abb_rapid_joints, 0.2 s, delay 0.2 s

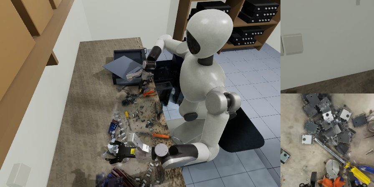R joints 52 69 -65 -128 142 35 -77, 333 -219 92, 27 2 -96, 8 -100 0, 50. L joints -13 27 -14 -106 -19 46 -27, 570 319 266, 93 -28 -24, -29 -96 0, 69. Camera 468 596 990, -11 -65 -75, -99 16 0
T_ROB_R: MoveAbsJ [52.0,68.5,-65.5,-128.4,141.8,35.2,-77.2], vmax, fine, tool0;
T_ROB_R: g_MoveTo 49.9;
T_ROB_L: MoveAbsJ [-13.1,26.9,-13.7,-105.9,-19.5,45.6,-27.1], vmax, fine, tool0;
T_ROB_L: g_MoveTo 69.4;

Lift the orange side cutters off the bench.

T_ROB_R: MoveAbsJ [52.9,68.9,-69.6,-126.6,142.8,35.9,-75.8], vmax, fine, tool0;
T_ROB_R: g_MoveTo 49.3;
